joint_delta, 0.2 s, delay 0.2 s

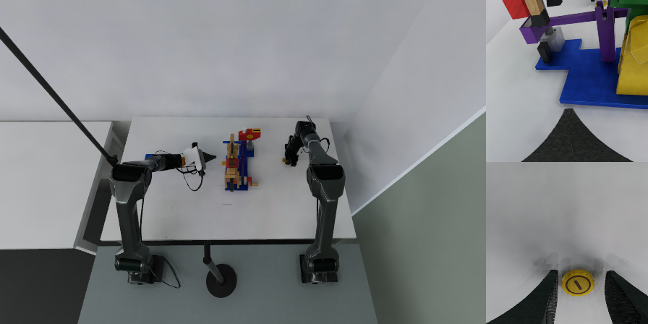R joints 3 132 -101 8 67 90, 450 -248 21, 0 13 -99, -100 4 0, 39. L joints -5 126 -66 82 -58 -23, 433 82 53, 36 -84 -41, -93 -28 -24, 0. Camera -120 -36 980, 50 -1 -87, 0 -100 1

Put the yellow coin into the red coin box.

R501506506502485500499
